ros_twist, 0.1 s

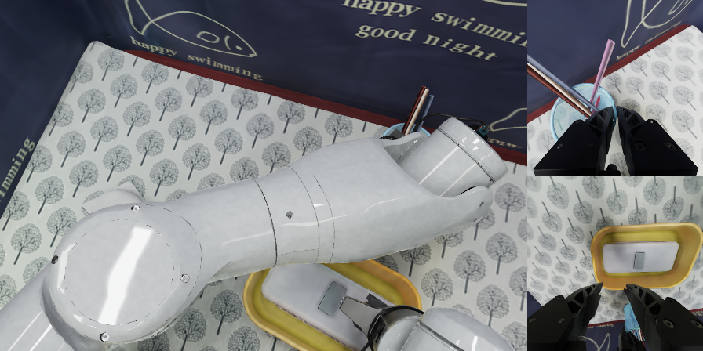R 310 -173 146, 20 -6 -98, 29 96 0, 40. L 543 -197 87, 38 -19 -90, -54 -84 -5, 3. Camera 268 -16 757, 29 9 -95, 27 -96 -1

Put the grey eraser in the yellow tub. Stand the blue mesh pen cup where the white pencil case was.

right_twist: {linear: {x: 0.000, y: 0.000, z: 0.000}, angular: {x: 0.00, y: 0.00, z: 0.00}}
right_gripper: {position: 0.041}
left_twist: {linear: {x: 0.007, y: 0.004, z: 0.000}, angular: {x: 0.00, y: 0.00, z: 0.00}}
left_gripper: {position: 0.028}
